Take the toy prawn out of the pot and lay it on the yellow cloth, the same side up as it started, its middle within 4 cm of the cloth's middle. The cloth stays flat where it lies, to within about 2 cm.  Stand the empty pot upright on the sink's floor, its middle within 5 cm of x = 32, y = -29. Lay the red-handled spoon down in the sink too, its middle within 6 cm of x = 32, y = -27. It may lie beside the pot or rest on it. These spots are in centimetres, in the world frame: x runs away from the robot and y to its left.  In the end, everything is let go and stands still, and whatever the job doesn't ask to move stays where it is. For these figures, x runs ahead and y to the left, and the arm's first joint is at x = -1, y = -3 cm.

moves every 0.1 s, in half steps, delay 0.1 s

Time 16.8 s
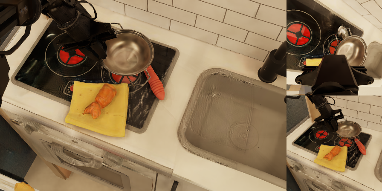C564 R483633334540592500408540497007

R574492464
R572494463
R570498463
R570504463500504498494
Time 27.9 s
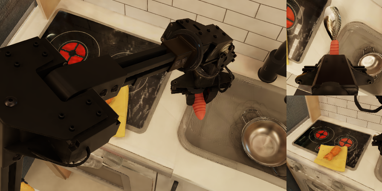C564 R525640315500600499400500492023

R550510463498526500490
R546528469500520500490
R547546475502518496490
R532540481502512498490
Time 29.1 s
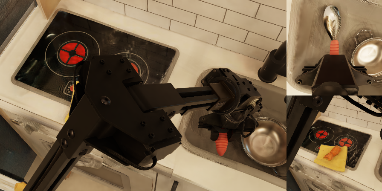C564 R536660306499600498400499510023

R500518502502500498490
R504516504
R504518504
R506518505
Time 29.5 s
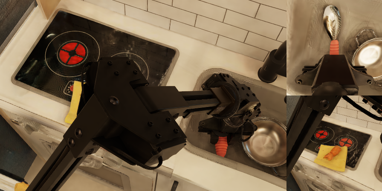C564 R536663306500600498400500509023

R497510506
R495500510
R497500510
R499502508
R497502508
R497502508
R499502508
R499502508
R497502508
R497502508
R499502508
R499502508
R497502508
R497502508
R499502508
R497502508
R497502508
R499502508
R499502508
R497502508
R497502508
R499502508
R499502508
R497502508
R497502508
R497502508
R499502508
R499502508502500498514
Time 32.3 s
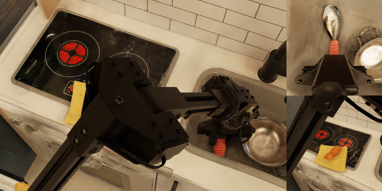C564 R536664305499600498400499509023

R497502506502500498510
R497500508502500500506
hold
hold
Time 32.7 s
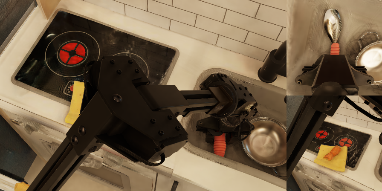C564 R536664307500600499400500509032

hold
R498482500
R496462504
R499432508
R506404515502500496500
R507390513503498494500
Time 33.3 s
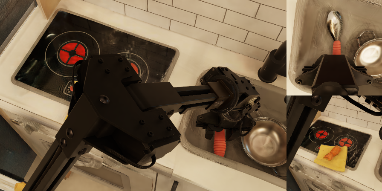C564 R535654308498600499400498510032

R505386507501498494500
R478398498500500496500
R449414489500500500500
R437442489500500498524
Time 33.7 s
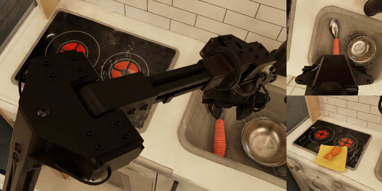C564 R533636309500600501401499510032

R439470491500498498524
R448482494500498496514
R460486494
R470490495
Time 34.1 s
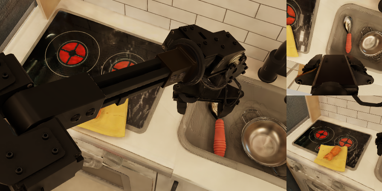C564 R521630307498600500401498511055

R474492495
R478494496
R482494498
R484494496
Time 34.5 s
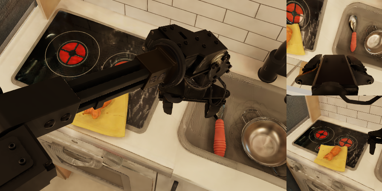C564 R517629306499600500401499511055

R484494496
R486496497
R496498496
R505500494500498500500
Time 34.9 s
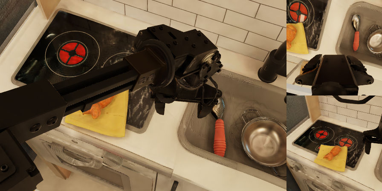C564 R514628306499600500401499510055

R505500494
R502500496
hold
hold
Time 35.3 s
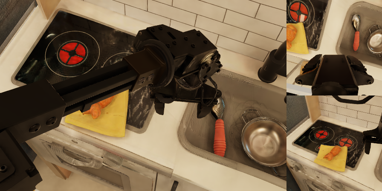C564 R514628306499600500401499510055

hold
hold
hold
hold
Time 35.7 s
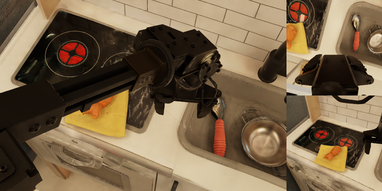C564 R514628306499600500401499510055

hold
hold
hold
hold
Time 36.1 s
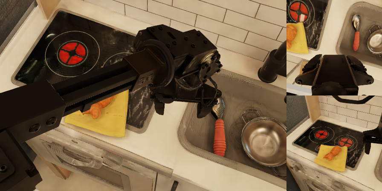C564 R514628306499600500401499510055

done
